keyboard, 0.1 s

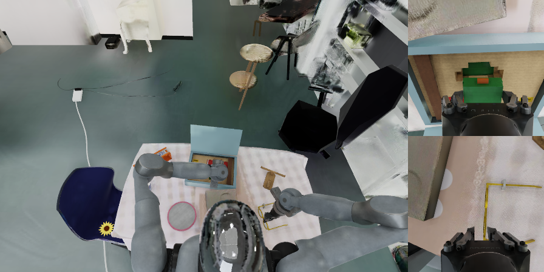R 358 1183 372, -12 99 -1, 94 11 33, 25. L 76 1184 682, -1 86 51, -99 -8 12, 73. Camera 1258, 1 78 63, 100 -1 0

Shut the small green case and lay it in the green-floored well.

R> d2 s2 k1 e1 l1 L> x41
